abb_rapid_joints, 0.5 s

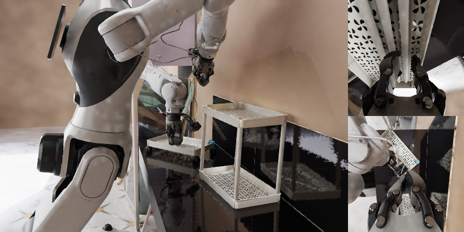R joints -140 68 150 -102 22 -13 36, 385 67 341, 8 56 -82, 99 -14 0, 0. L joints 23 -49 6 -108 27 15 -71, 287 148 57, -1 0 -100, -83 -55 0, 21. Camera -169 -1154 448, 33 93 -19, 94 -33 0
T_ROB_R: MoveAbsJ [-140.0,68.4,149.6,-102.1,21.5,-12.6,36.1], vmax, fine, tool0;
T_ROB_R: g_MoveTo 0.0;
T_ROB_L: MoveAbsJ [23.0,-49.1,6.2,-108.0,26.5,15.0,-71.1], vmax, fine, tool0;
T_ROB_L: g_MoveTo 21.3;

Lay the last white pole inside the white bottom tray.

T_ROB_R: MoveAbsJ [-140.4,69.0,149.6,-102.1,21.4,-11.9,35.7], vmax, fine, tool0;
T_ROB_L: MoveAbsJ [26.1,-20.9,3.8,-131.8,31.3,17.3,-51.1], vmax, fine, tool0;
T_ROB_L: g_MoveTo 21.9;
